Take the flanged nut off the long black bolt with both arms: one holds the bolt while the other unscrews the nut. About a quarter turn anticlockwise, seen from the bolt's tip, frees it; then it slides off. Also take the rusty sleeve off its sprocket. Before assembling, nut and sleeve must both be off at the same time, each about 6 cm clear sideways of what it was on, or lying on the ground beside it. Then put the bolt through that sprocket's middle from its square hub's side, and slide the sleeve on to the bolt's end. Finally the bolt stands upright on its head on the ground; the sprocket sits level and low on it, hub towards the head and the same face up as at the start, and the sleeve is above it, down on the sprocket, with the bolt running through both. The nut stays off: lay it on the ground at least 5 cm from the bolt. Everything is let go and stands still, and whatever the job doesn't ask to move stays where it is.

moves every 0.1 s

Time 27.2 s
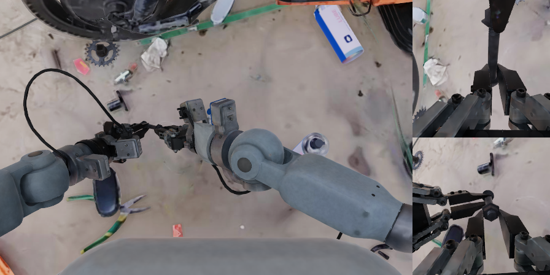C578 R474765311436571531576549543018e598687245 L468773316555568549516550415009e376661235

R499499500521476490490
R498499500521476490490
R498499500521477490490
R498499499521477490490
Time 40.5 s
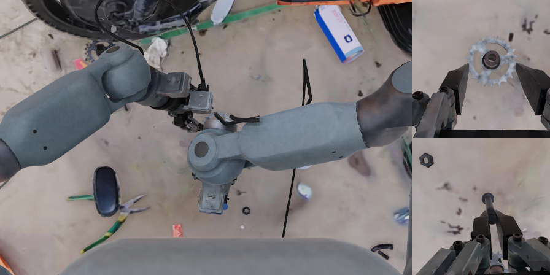C578 R505780285500600500401500514009e582658295 L504775319553585494488500401050e404676266

R501505498 L501500498
R501505499e503506495 L500500498
R501504499e503507494 L501500498
R501504499 L501500498
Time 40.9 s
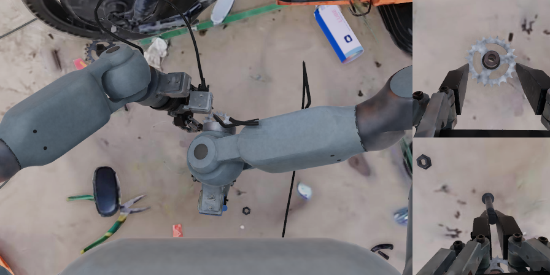C578 R505782285500600500401500513009e582660294 L504775319553585494488500401050e404676266

R502504500
R500500500
hold
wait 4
R500500500500500500528 L502512499500500500488
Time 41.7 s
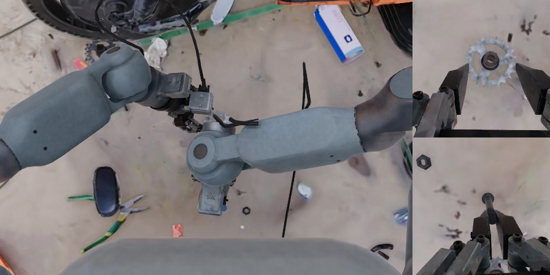C578 R505782285500600500401500514011e582660294 L504775319553585493487500401048e405677266

R500500500500500500528 L505524498500500500488
R500500500500500500522 L507528497500499500488
R500500500500500500507 L506525498500499500494
L507520499
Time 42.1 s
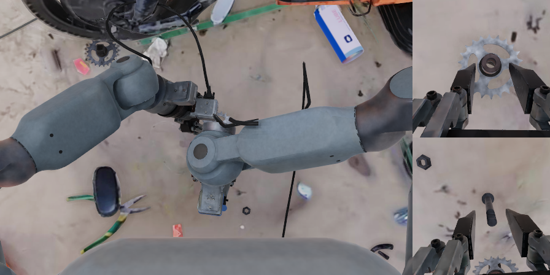C578 R505782285500600500401500514035e582660293 L507785318553585494488500401035e410680266

L507517499
L504510500500500500465
Re504504496 L500504500500500500465
Re504504496 L499501501500500500477
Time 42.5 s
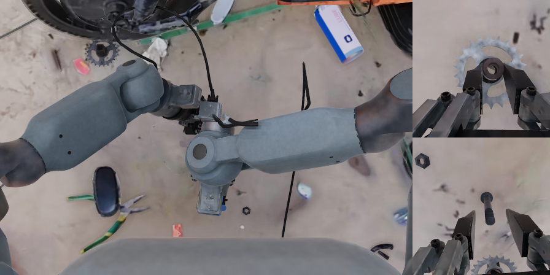C578 R504782285500600500401500513035e582661293 L509788317553584493488500401021e412681266

L500500501500500500480
R502500500 L500501502500500500480
R502500500 L499501501500500500480
hold
